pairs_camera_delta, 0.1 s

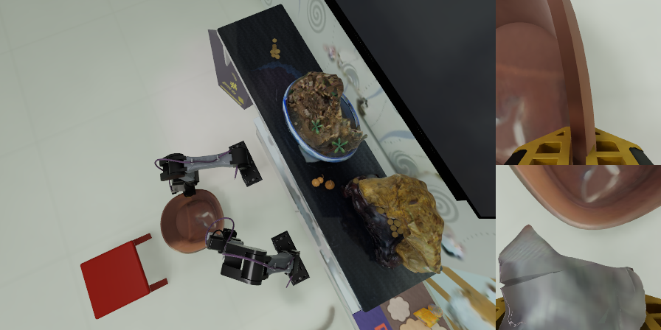R -113 372 1139, -26 16 95, 20 -96 22, 61. L -364 175 1381, -32 59 74, -30 -80 51, 4. Camera 1055, 0 -22 -98

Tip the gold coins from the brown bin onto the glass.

R: rotation rx=+0.0 ry=-0.1 rz=+0.1 grip=-2 | L: position x=+34 y=+4 z=+14 rotation rx=+1.0 ry=+5.4 rz=-3.7 grip=-4
